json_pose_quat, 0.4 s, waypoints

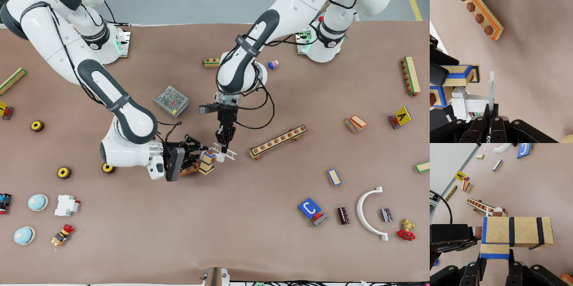R 559 -26 128, -19 81 -55, 70 -28 -66, 31. L 540 54 107, 80 -6 -60, -51 46 -73, 5. Camera 861 37 1038, -35 -2 -94, -1 100 -2
{"right": {"position": [0.559, -0.026, 0.128], "rotation": [0.464, -0.794, -0.380, -0.101], "gripper": 0.031}, "left": {"position": [0.540, 0.054, 0.107], "rotation": [0.366, -0.454, 0.770, -0.258], "gripper": 0.005}}

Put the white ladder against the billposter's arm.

{"right": {"gripper": 0.000}, "left": {"position": [0.537, 0.050, 0.104], "rotation": [0.364, -0.455, 0.769, -0.261], "gripper": 0.000}}
